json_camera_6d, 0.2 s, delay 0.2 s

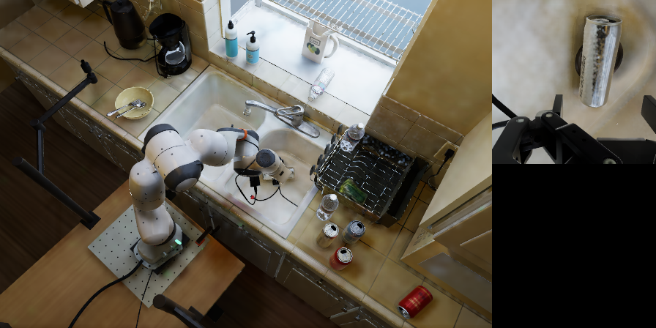R 141 37 1625, 20 16 97, -10 -98 18, 80. Camera 1417, 0 -46 -89
{"arm": {"position": [0.141, 0.037, 1.625], "rotation": [-0.974, 0.132, 0.183, -0.098, -0.978, 0.183], "gripper": 0.080}}

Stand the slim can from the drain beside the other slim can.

{"arm": {"position": [0.156, 0.035, 1.687], "rotation": [-0.995, 0.072, 0.069, -0.057, -0.979, 0.198], "gripper": 0.080}}
